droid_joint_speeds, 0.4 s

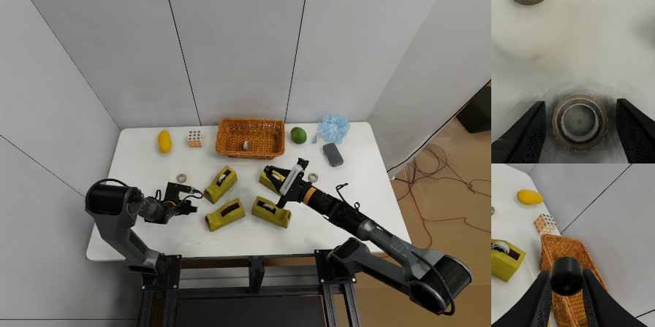R joints 35 54 -18 -32 -24 -16, 234 -87 272, 69 70 -20, 62 -42 67, 23. L joints -9 99 -12 1 -23 -2, 250 253 17, 50 -10 -86, -19 -98 0, 53. Camera -154 -1 974, 52 0 -86, -4 -100 -2

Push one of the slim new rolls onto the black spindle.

[0.00, 0.00, 0.00, 0.00, 0.00, 0.00, 1.00, 0.01, 0.00, 0.00, 0.00, 0.00, 0.00, 0.67]
